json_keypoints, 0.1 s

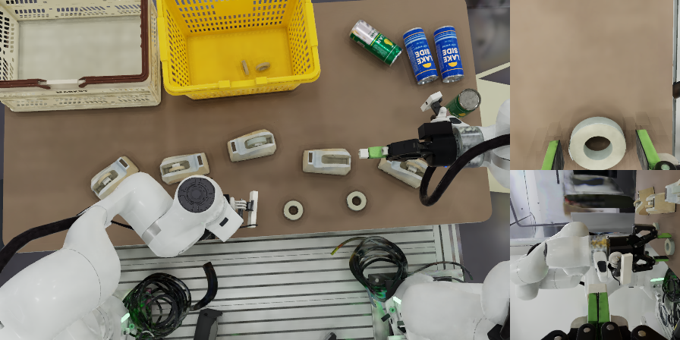R 337 -262 214, 0 100 0, 0 0 -100, 3. L 251 109 16, 0 0 -100, -100 0 0, 63. Camera 112 1 1420, 17 0 -99, -6 -100 -1
{"right": {"points": [336.5, -381.9, 213.6, 336.7, -261.9, 225.2, 336.6, -261.9, 202.2]}, "left": {"points": [250.8, 108.5, 136.3, 209.9, 109.0, 16.1, 292.7, 108.9, 16.5]}}

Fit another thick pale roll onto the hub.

{"right": {"points": [336.5, -381.8, 213.6, 336.7, -261.9, 223.8, 336.6, -261.8, 203.6]}, "left": {"points": [250.7, 108.8, 133.4, 229.7, 109.2, 13.3, 272.6, 109.1, 13.5]}}
